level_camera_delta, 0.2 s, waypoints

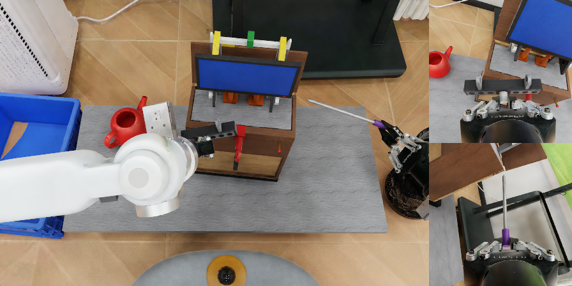R 390 793 419, -38 24 89, 23 -91 34, 14. L -28 721 340, 18 83 53, 97 -25 7, 15. Camera 1233, 0 90 43, 100 0 0

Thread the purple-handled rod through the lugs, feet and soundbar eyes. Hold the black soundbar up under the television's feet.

R490480500512496495486 L540490510503507510485
